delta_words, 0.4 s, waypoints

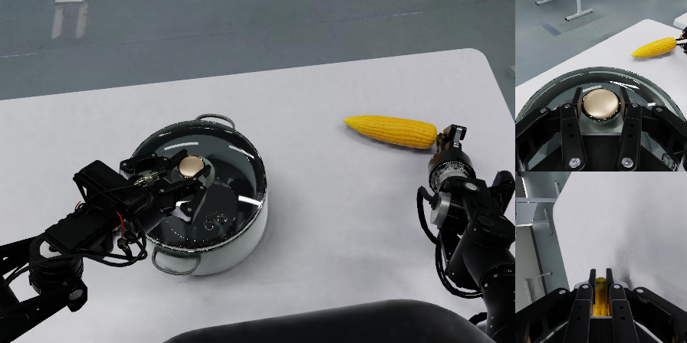R 362 874 512, 22 56 80, -15 83 -54, 14. L -100 715 377, 54 39 74, 81 0 -59, 45. Camera 911, 0 89 45, 100 0 0

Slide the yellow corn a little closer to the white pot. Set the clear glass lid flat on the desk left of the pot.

R up 1 near 10 cw 3 close 14 L up 21 away 3 tipaway 1 tipright 1 close 45
